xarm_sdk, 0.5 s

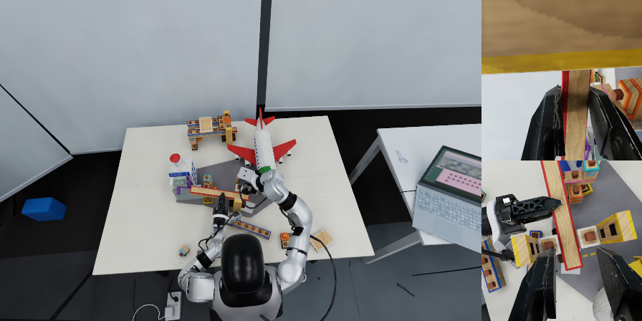R 350 -27 238, 24 58 -78, 92 -39 0, 36. L 364 67 140, 98 -17 -1, 1 14 -99, 22. Camera -83 6 1153, 52 -3 -85, -9 -100 -2
right.set_servo_cartesian([349.9, -26.6, 237.7, -179.7, -39.1, 66.8])
right.set_gripper_position(379)
left.set_servo_cartesian([364.0, 67.1, 139.5, -90.8, 8.1, -100.0])
left.set_gripper_position(234)

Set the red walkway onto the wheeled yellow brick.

right.set_servo_cartesian([349.6, -26.8, 238.5, -180.2, -39.2, 66.8])
right.set_gripper_position(386)
left.set_servo_cartesian([390.9, 42.4, 124.7, -90.3, 4.1, -105.5])
left.set_gripper_position(77)
